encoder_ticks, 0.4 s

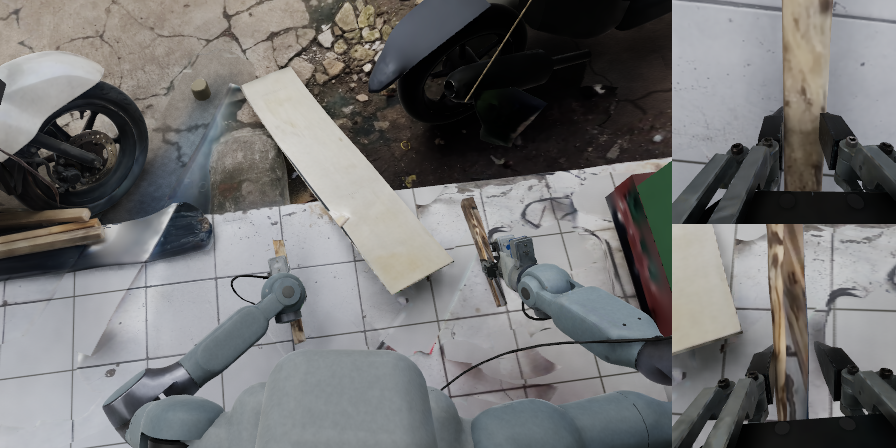R joints -3 16 -77 98 88 -17 13, 425 -367 157, 43 12 -90, 26 -96 0, 35. L joints 55 -60 17 -97 -99 27 -73, 333 146 66, 16 5 -99, 26 -97 0, 26. Camera 59 6 1502, 32 1 -95, 2 -100 -1
2017,2234,1169,3159,3048,1859,2192,35,2677,1368,2243,943,925,2355,1216,26

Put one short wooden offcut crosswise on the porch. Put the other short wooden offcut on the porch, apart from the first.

2001,2270,1173,3055,3074,1887,2154,0,2599,1337,2304,996,902,2359,1219,0
